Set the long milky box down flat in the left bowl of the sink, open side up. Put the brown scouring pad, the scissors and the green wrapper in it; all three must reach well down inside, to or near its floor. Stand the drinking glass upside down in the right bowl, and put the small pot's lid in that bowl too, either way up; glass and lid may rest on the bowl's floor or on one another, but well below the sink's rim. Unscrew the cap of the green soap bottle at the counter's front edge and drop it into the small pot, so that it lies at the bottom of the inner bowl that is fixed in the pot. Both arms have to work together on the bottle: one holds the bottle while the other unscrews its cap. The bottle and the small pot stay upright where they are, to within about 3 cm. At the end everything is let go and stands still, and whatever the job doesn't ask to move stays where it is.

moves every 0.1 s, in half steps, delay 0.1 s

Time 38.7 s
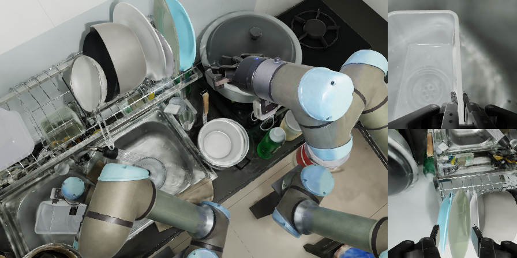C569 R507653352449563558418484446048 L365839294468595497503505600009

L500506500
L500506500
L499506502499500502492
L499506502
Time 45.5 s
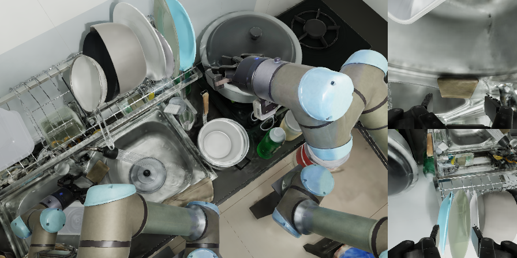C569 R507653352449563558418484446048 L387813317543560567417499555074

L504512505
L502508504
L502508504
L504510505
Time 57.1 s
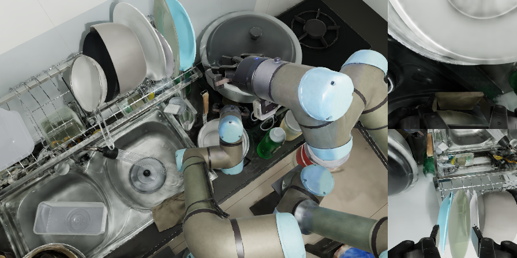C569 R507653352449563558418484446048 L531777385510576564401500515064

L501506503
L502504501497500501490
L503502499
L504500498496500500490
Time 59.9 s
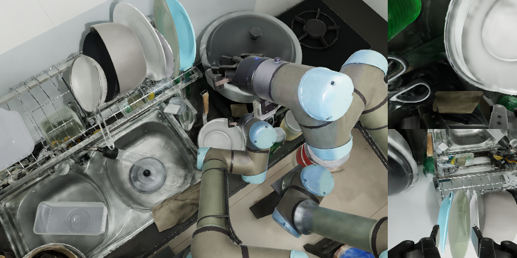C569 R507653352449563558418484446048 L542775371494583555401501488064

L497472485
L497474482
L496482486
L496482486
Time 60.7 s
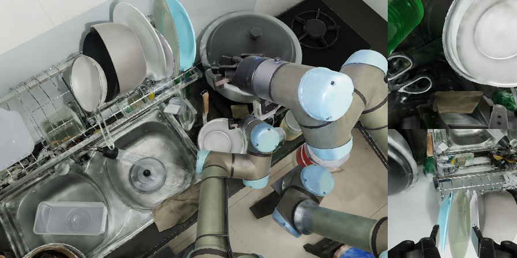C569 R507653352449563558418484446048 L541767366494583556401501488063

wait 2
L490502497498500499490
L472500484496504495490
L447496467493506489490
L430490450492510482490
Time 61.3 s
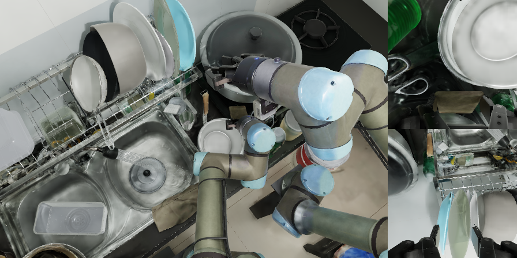C569 R507653352449563558418484446048 L537767363497584554401503490063

L424488435493510475490
L429482427500512472490
L440478428505510471490
L454474436513508470490
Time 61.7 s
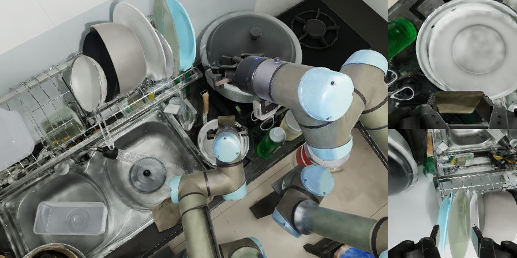C569 R507653352449563558418484446048 L524764350515584552402520496064

L467474449518506473490
L477474459520504477490
L483478474519502483490
L490486485513500489490
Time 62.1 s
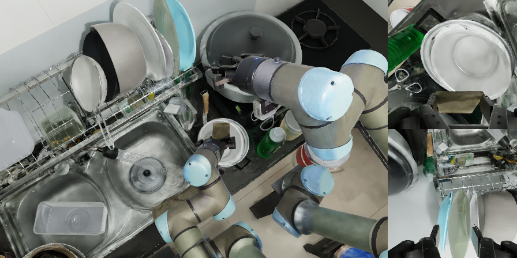C569 R507653352449563558418484446048 L519759343528575559406534502064

L496494495506500497490
hold
hold
hold
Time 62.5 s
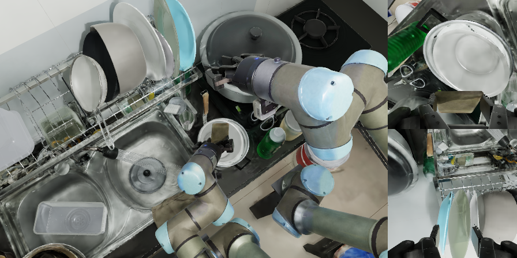C569 R507653352449563558418484446048 L518758342530572563407536503063

hold
L483506502497496498490
L436522500486482496490
L368546493471462495490
L308566476458444492490
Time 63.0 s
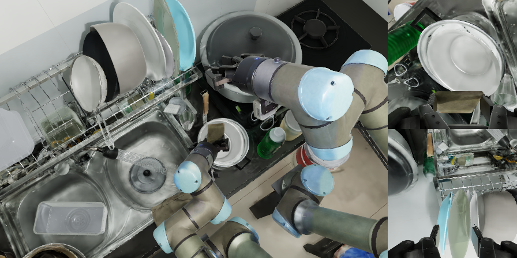C569 R507653352449563558418484446048 L511761342527575561407538495063

L269582444448432486490
L252588402441424482490
L256588358438420476490
L282580325438422471490
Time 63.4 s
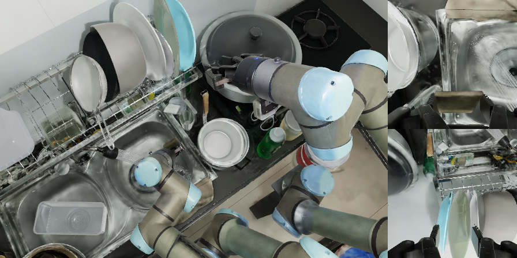C569 R507653352449563558418484446048 L469775329512591541424535445063

L321570306442428469490
L362556304449436468490
L401542320457446470490
L437528357470458476490
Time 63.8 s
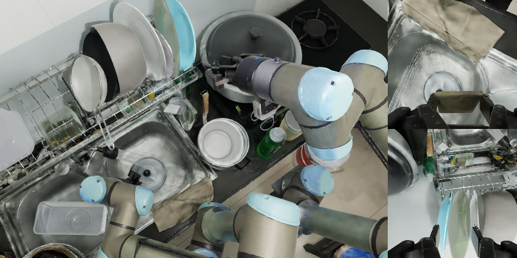C569 R507653352449563558418484446048 L438788295519597513463519409063

L465516408481474484490
L486508460492488493490
L497502489
hold
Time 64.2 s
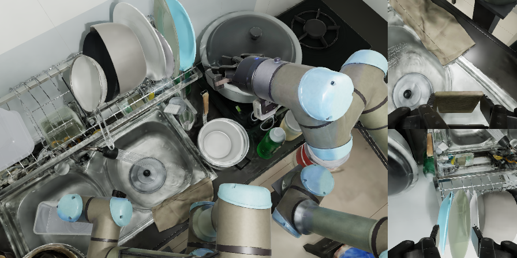C569 R507653352449563558418484446048 L431790280526596505479511403063

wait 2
L491502499
L465510501498496499490
L424526500496494500490
L387544499495490501490
L360566498492488502490
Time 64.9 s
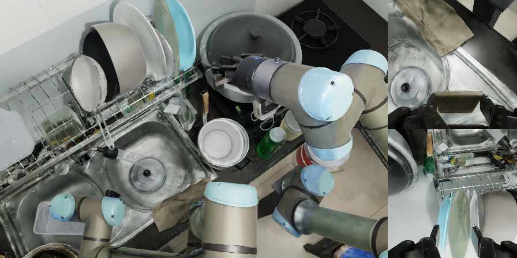C569 R507653352449563558418484446048 L423793280526596504481509402063

L344588497492486502490
L339610494490486501490
L345630496492486502490
L358642494492486502490
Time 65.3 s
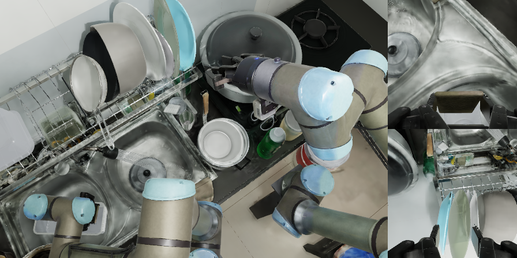C569 R507653352449563558418484446048 L394810279525597501489504401063

L378644494493488500490
L403632492493488500490
L430608494495490501490
L459570495497494501490
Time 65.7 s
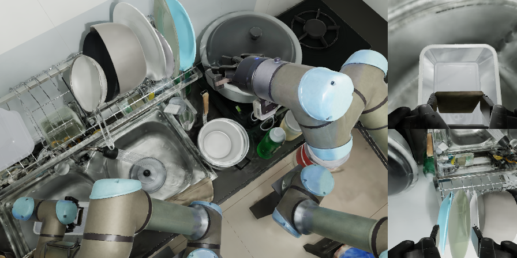C569 R507653352449563558418484446048 L373835278524597499497499400063

L482532499
L496508500
hold
hold
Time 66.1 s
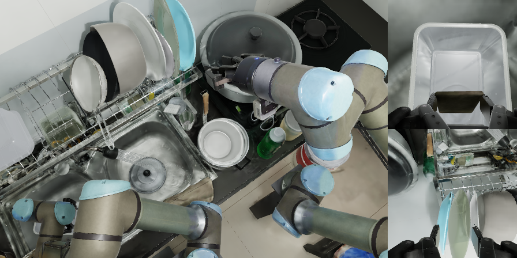C569 R507653352449563558418484446048 L369841277524597498499498400063

hold
L500502500500500500514
L500500500500500500509
L500500500500500500509
L500500500500500500505
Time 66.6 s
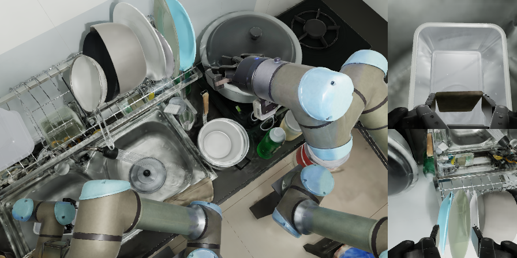C569 R507653352449563558418484446048 L369841278524597498499498400070

hold
hold
hold
hold
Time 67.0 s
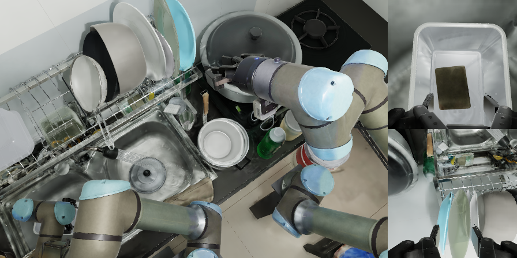C569 R507653352449563558418484446048 L369841277524597498499498400072

L503492499501504503500
L509472501500514507500
L521442500499528513500
L531412502496542519500
L547390499495552525500
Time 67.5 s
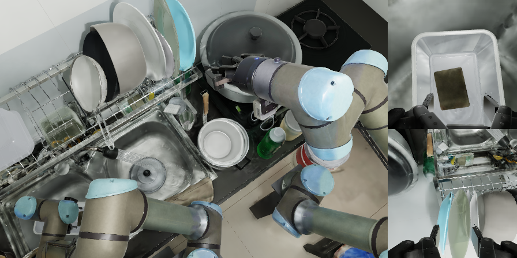C569 R507653352449563558418484446048 L372833277516599495484497401072

L559376497492562530500
L576370493489568531500
L585372489484572532500
L594380485480572530500
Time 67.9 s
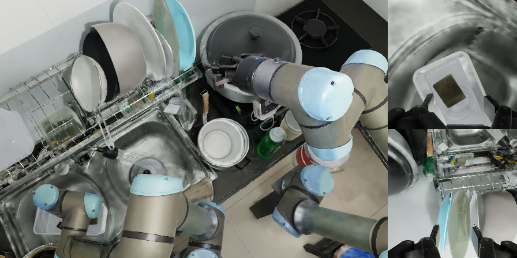C569 R507653352449563558418484446048 L383813276496599487452487413072

L599390481476570530500
L600406479475566527500
L597422476474560524500
L587440477475552523500
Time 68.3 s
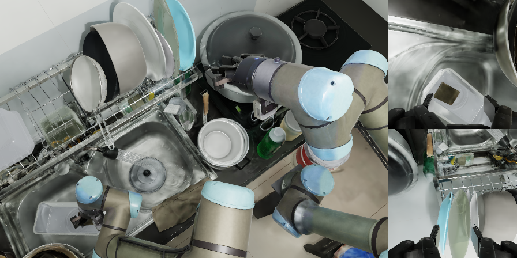C569 R507653352449563558418484446048 L401793273471593480424464445072

L575456479477542519500
L557470482483530513500
L535482488489518507500
L515494495495508504500
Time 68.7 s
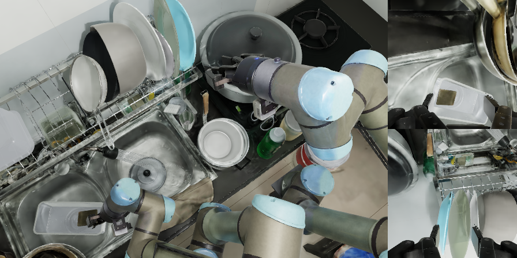C569 R507653352449563558418484446048 L414785269455586477418450472072

L504500500
hold
hold
hold
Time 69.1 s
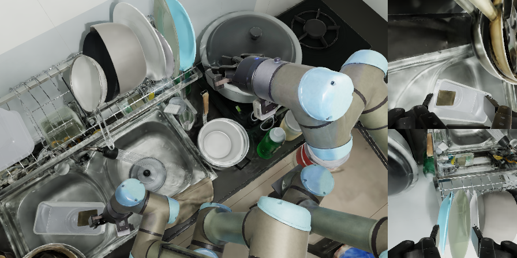C569 R507653352449563558418484446048 L415785269454586477418449474072

L501500505498504499500
L506498522496514500500
L509494544491530499500
L515490569484544500500
L526488591478558501500
L538484610472570505500
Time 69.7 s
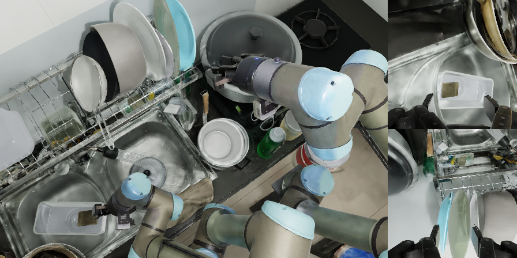C569 R507653352449563558418484446048 L417784278450584481415448494072

L550482624471582506500
L566480633467588509500
L583480640463594511500
L602478643461596515500
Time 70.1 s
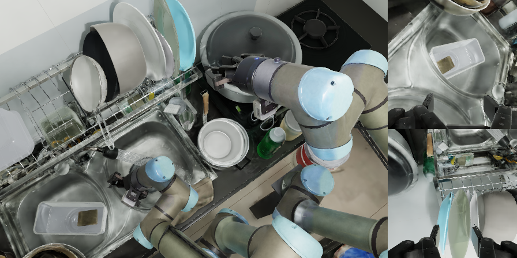C569 R507653352449563558418484446048 L427780301439579494428448547072

L619478638461598519500
L634476631462598522500
L646478619463596525500
L652478604466590527500
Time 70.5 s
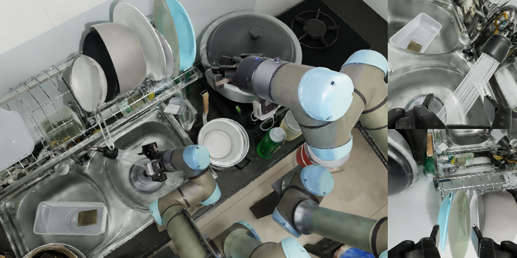C569 R507653352449563558418484446048 L453776328433572519486463592072

L655480588470584529500
L650480569472578528500
L642482555476570525500
L627484539480560523500
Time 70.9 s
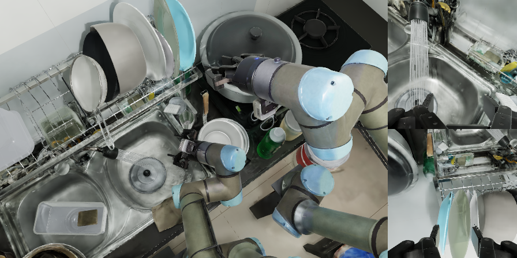C569 R507653352449563558418484446048 L477773341436566538534480592072

L607488527485548521500
L579492516490534517500
L548496509494522510500
L520498505498508503500
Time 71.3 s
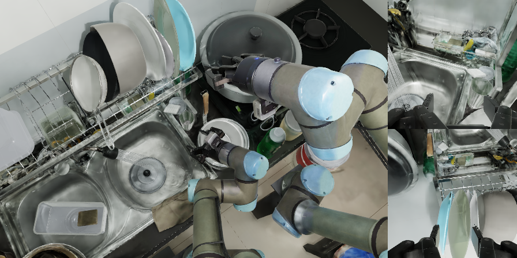C569 R507653352449563558418484446048 L496771346440562550561494579072

L505498503
hold
hold
hold
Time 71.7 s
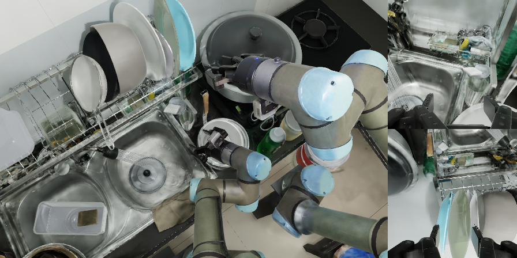C569 R507653352449563558418484446048 L497770346441562551563495578072

L522500522499510502500
L581502575499534502500
L661506633498564503500
L719512657499580506500
L726518636501578510500
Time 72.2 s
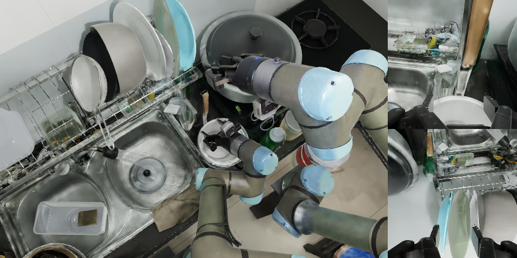C569 R507653352449563558418484446048 L516771362455562565580496559072

L671518588502556508500
L583510537502528504500
L521502508500506500500
L500500500
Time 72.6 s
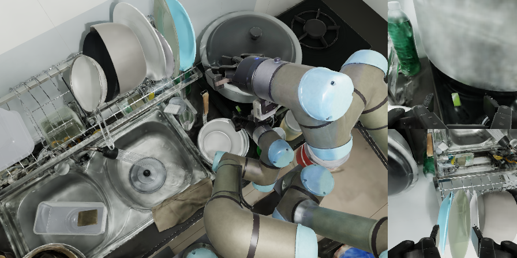C569 R507653352449563558418484446048 L543773377475560576595500531072

hold
hold
hold
hold
L497508505500500500460
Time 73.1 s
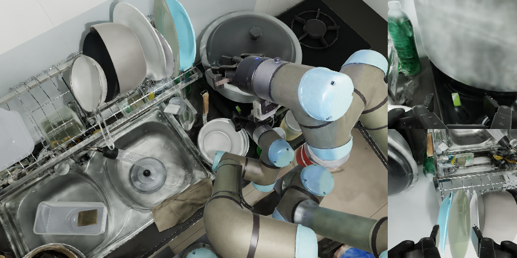C569 R507653352449563558418484446048 L543773377475560576595499532072

L496512511500500500460
L494516515500500500460
L495514513500500500474
L496514511500500500489
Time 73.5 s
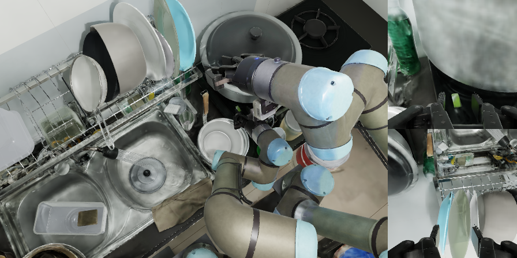C569 R507653352449563558418484446048 L542775378475560576595499532036

L496512511
L496510511
L495510509
L495508509
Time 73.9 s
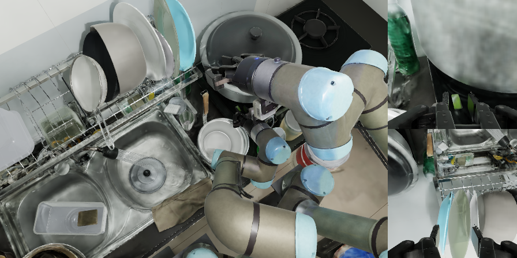C569 R507653352449563558418484446048 L542777380475560576595499532030

L496508507
L496506507
L497506505
L496506507
